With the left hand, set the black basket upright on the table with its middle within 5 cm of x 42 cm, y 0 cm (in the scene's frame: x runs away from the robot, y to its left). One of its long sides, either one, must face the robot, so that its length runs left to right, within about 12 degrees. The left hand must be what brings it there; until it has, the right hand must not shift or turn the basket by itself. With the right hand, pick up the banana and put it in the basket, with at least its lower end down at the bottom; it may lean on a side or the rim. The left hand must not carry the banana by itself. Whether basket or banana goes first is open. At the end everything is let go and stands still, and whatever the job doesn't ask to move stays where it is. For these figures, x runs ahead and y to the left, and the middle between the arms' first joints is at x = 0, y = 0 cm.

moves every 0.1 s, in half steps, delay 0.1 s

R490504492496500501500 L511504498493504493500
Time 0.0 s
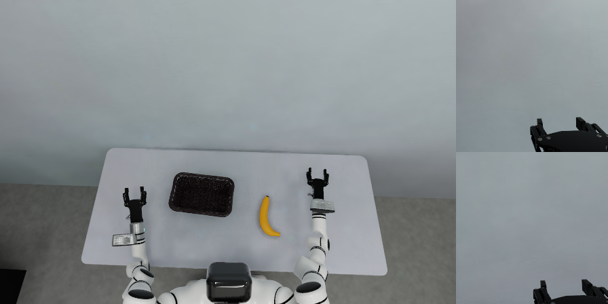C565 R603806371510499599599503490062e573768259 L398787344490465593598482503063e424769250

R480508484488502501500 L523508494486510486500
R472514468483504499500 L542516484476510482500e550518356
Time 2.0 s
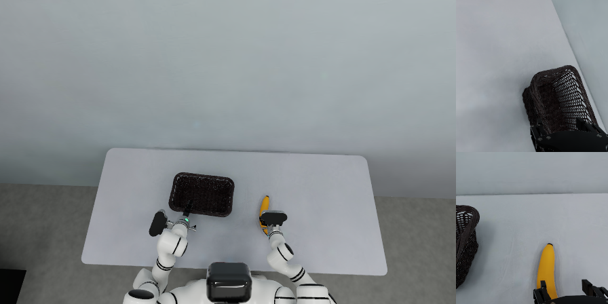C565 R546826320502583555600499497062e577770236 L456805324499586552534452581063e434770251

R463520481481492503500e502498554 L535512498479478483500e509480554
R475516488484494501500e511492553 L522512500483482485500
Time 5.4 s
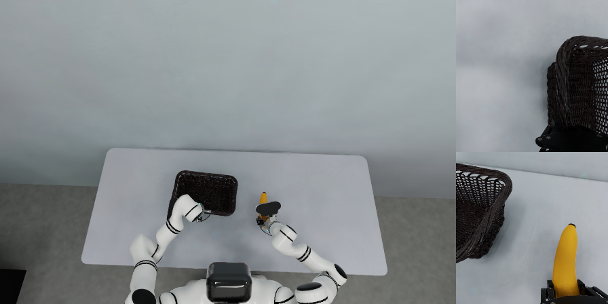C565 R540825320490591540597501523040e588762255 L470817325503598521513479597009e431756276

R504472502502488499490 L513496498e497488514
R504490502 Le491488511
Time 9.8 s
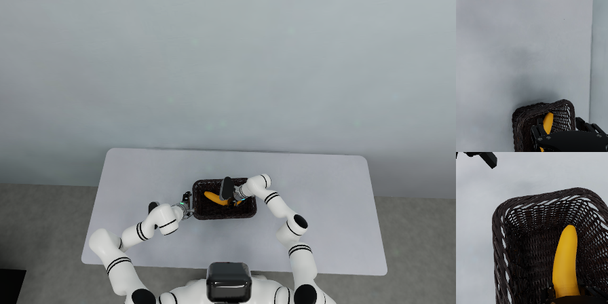C565 R495833340460592502515505599039e554744293 L455797331508590543500457590061e402737277

R497522499 L437506503501500497500
R497516499 L455506501e469502461
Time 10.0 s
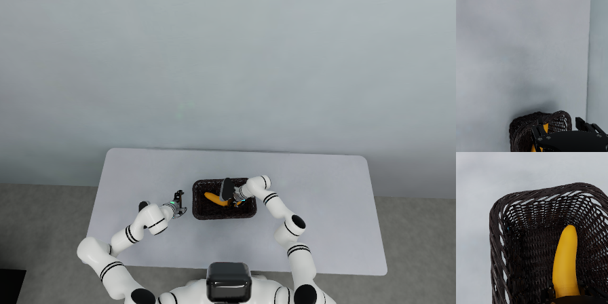C565 R495835340460592502515505599039e552744293 L447797332509589544501456590061e396736272

R498514501 L462508497499498498500e479504468
R498506501 L486510493
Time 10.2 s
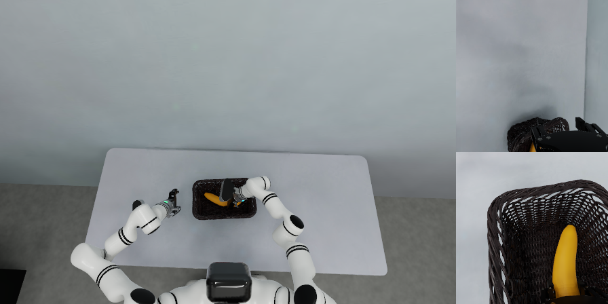C565 R495837340460592502515505599039e551744293 L442797333509589545501455589061e393737268

L498508494
L506504494
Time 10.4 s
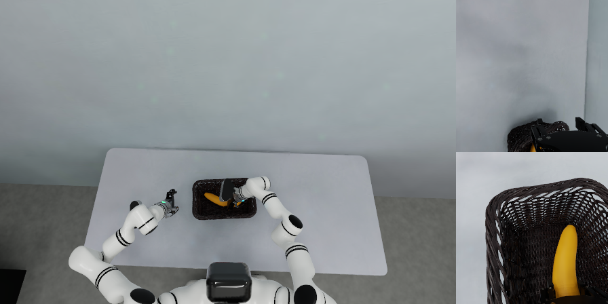C565 R495837340460591502515505599039e550744293 L441797333509589545500455589061e392737267

L506504494
L506504494
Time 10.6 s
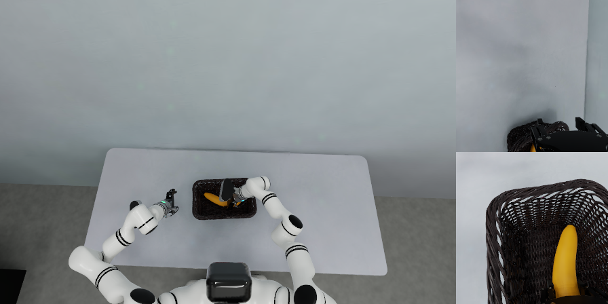C565 R495837340460591502515505599039e550744293 L441797333509589545500455589061e392737266

L507504493
L504504495
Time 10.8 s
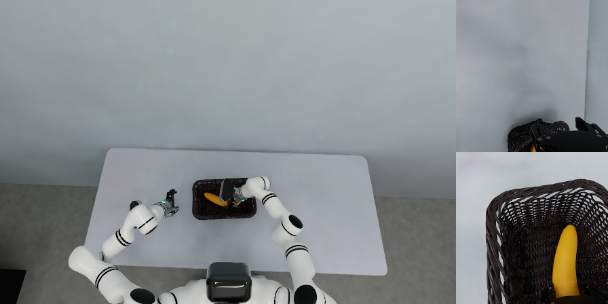C565 R495837340460591502515505599039e550744293 L441797333509589545500455589061e392737266

L503502498
hold
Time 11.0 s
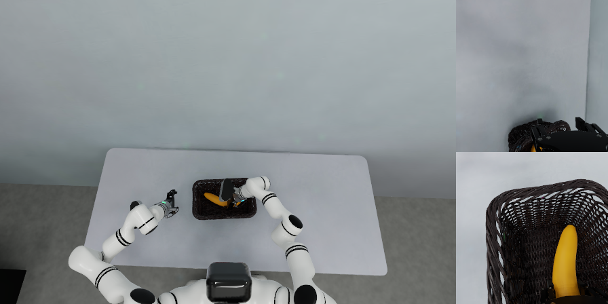C565 R495837340460591502515505599039e550744293 L441798333509589544500455590061e392737267

hold
R502502499500500500516
R502502499500500500516
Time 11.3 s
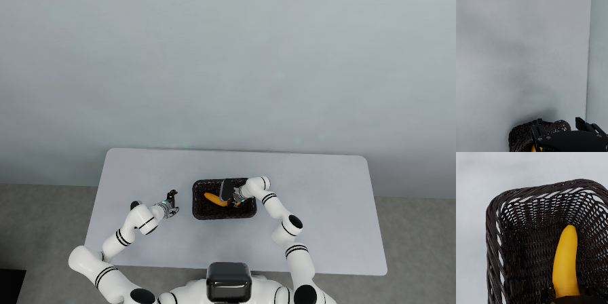C565 R495837340460591502515505599040e550744293 L441798333509589544500456590061e392737267

R500500500500500500513
hold
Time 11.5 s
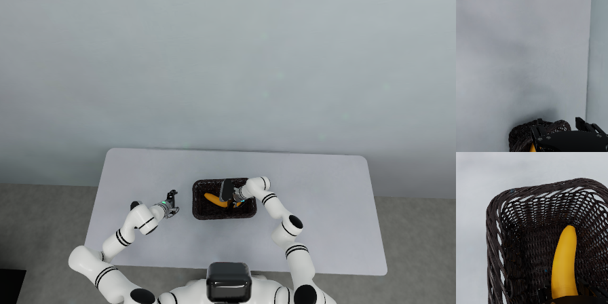C565 R495837339460591502515505599052e550744293 L441798333509589544500456590061e392737267

hold
hold
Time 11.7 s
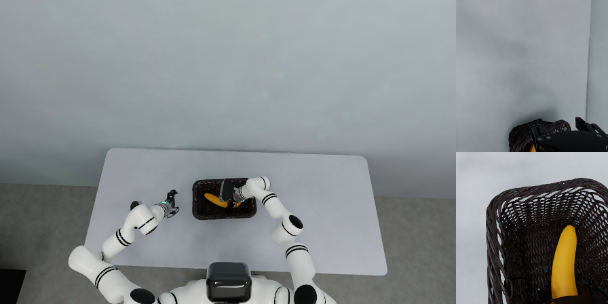C565 R495837339460591502515505599054e551744293 L441798333509589544500456590061e392737267

hold
R503478501
R506456501
R516432502
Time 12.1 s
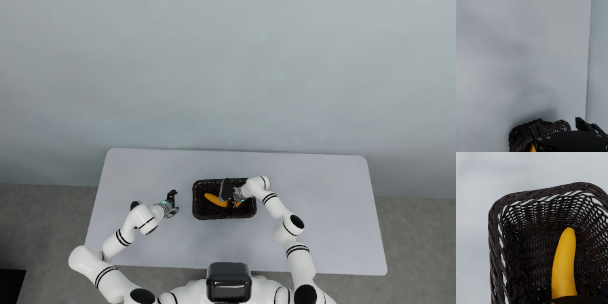C565 R495834339459591502516505599054e553744293 L441798333509589544500456590061e392737267

R523416502
R538400503
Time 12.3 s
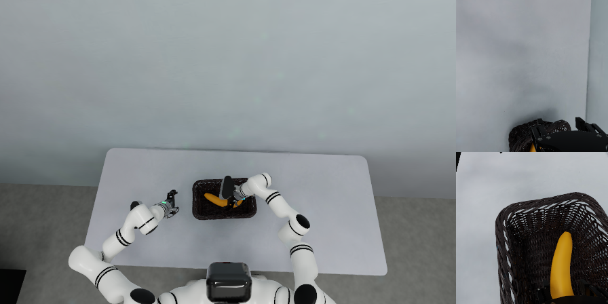C565 R496827339459591501516505599054e557743294 L441798333509589544500456590061e392737267

R549388506
R572394507
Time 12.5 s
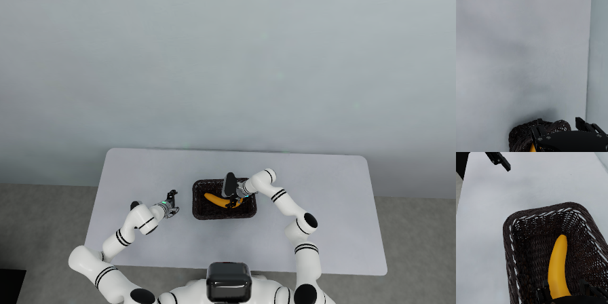C565 R499816339459591501515505599054e563740295 L441798333509589544500456590061e392737267

R588404509
R608432507499502498508
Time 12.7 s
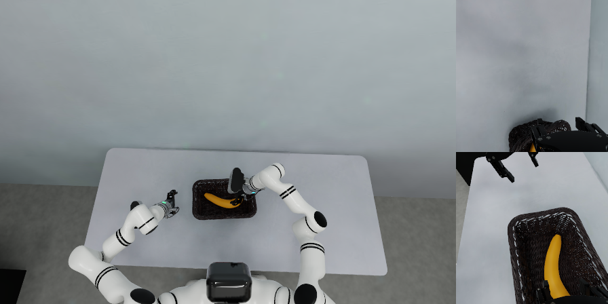C565 R506805340459591501515505599054e570736295 L441798333509589544500456590061e392737267

R614450508500502500508
R605476507499502498506
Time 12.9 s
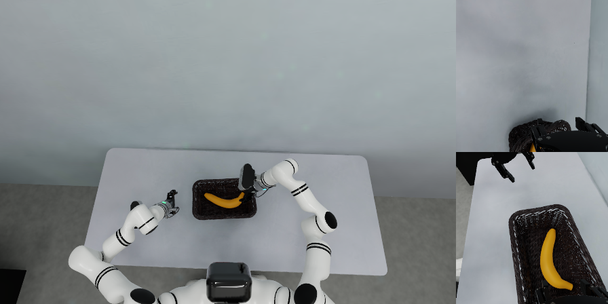C565 R517798340459591501514505599058e576733295 L441798333509589544500456590061e392737267

R590490505
R566498502
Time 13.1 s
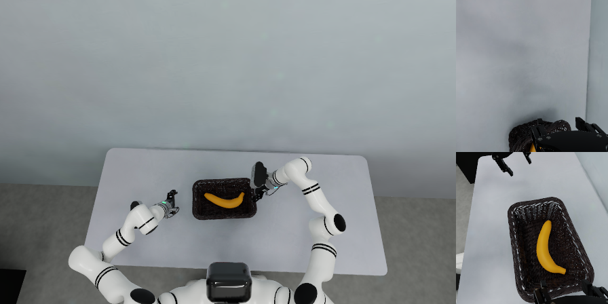C565 R526796341459591501514505599061e581731293 L441798333509589544500456590061e392737267

R553502501
R529502500
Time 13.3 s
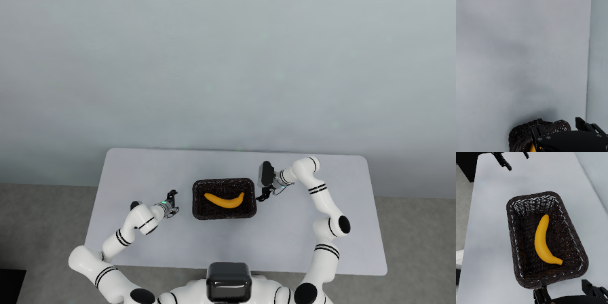C565 R532795341459591501514505599061e584730292 L441798333509589544500456590061e392737267

R513502498
hold
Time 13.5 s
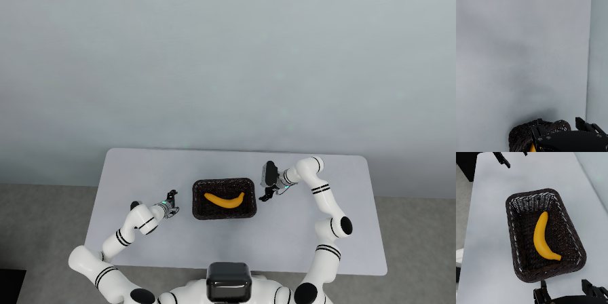C565 R535796342460591501515505599061e585730292 L441798333509589544500456590061e392737267

hold
hold
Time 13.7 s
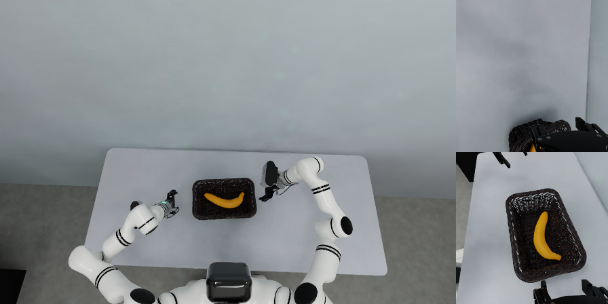C565 R535796342460591501515505599061e585730292 L441798333509589544500456590061e392737267

hold
hold
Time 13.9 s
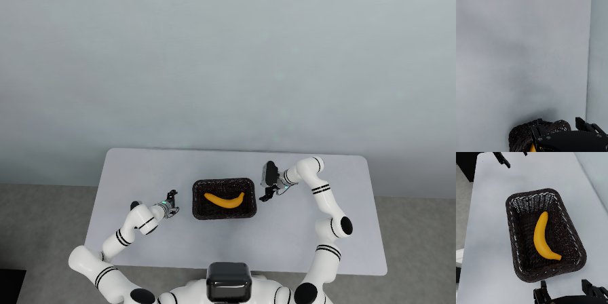C565 R535796341460591501515505599061e585730291 L441798333509589544500456590061e392737267

hold
hold
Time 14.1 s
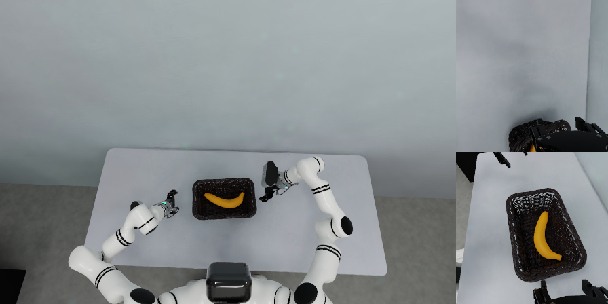C565 R535796341460591501515505599061e585730291 L441798333509589544500456590061e392737267

hold
hold
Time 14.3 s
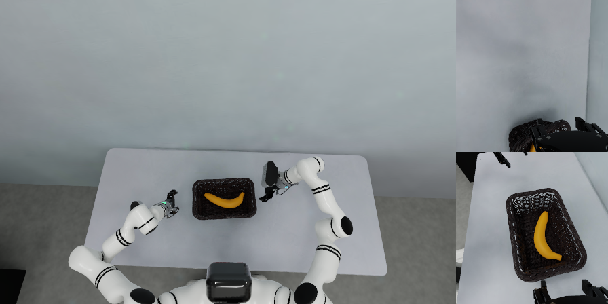C565 R535796341460591501515505599062e585730291 L441798333509589544500456590061e392737267

hold
hold
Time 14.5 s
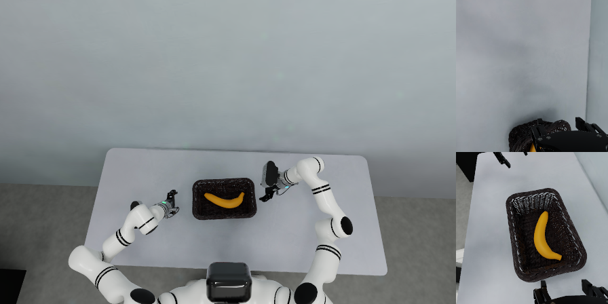C565 R535796341459591501515505599062e585730291 L441798333509589544500456590061e392737267

hold
hold
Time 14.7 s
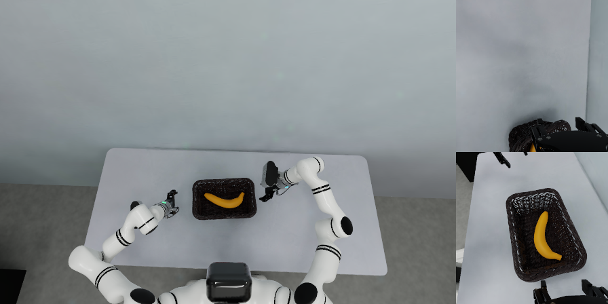C565 R535796341459591501515505599062e585730291 L441798333509589544500456590061e392737267

done
